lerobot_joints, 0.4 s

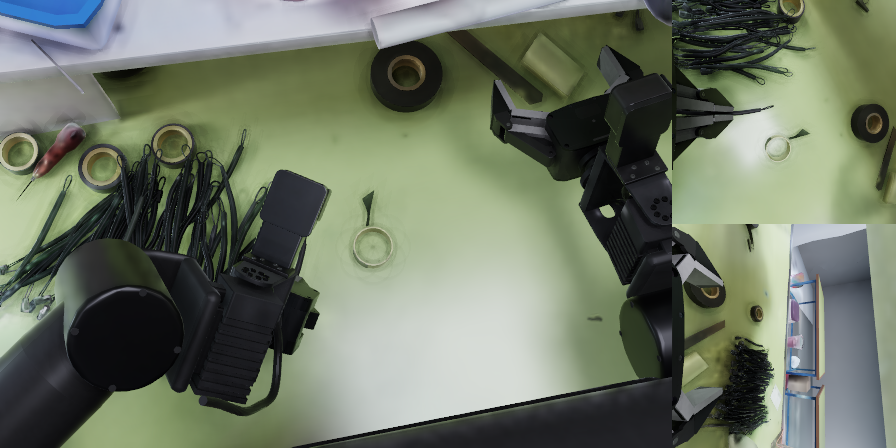R joints 20 -9 1 -106 -8 10 5, 460 -227 135, 95 15 -28, 15 -99 -2, 107. L joints -16 35 -51 -114 86 64 58, 291 60 66, 28 -20 -94, -54 -84 1, 4. Camera 158 34 905, 22 -4 -97, -17 -98 0
{"right_j1.pos": 19.7, "right_j2.pos": -9.0, "right_j3.pos": 1.5, "right_j4.pos": -105.7, "right_j5.pos": -8.2, "right_j6.pos": 10.3, "right_j7.pos": 5.5, "right_grip.pos": 100, "left_j1.pos": -16.2, "left_j2.pos": 34.7, "left_j3.pos": -51.2, "left_j4.pos": -114.5, "left_j5.pos": 86.4, "left_j6.pos": 63.7, "left_j7.pos": 58.3, "left_grip.pos": 4}

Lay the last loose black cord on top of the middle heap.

{"right_j1.pos": 19.7, "right_j2.pos": -9.0, "right_j3.pos": 1.5, "right_j4.pos": -105.7, "right_j5.pos": -8.2, "right_j6.pos": 10.3, "right_j7.pos": 5.5, "right_grip.pos": 100, "left_j1.pos": -17.4, "left_j2.pos": 40.4, "left_j3.pos": -48.0, "left_j4.pos": -114.1, "left_j5.pos": 86.2, "left_j6.pos": 63.6, "left_j7.pos": 52.5, "left_grip.pos": 0}
